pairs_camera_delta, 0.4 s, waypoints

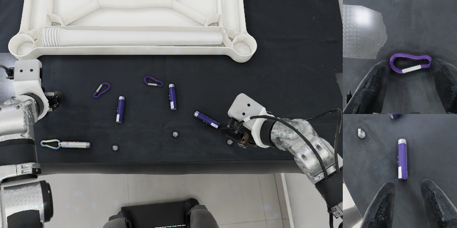R 128 22 694, -57 -11 81, 51 -83 24, 27. L -288 -41 732, -6 -23 97, 100 -7 5, 47. Camera 719, 3 -26 -96

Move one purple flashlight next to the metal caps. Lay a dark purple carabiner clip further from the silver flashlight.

R: position x=-24 y=-1 z=+31 rotation rx=+0.1 ry=+0.1 rz=-0.1 grip=+1 | L: position x=+0 y=+0 z=+0 grip=-6
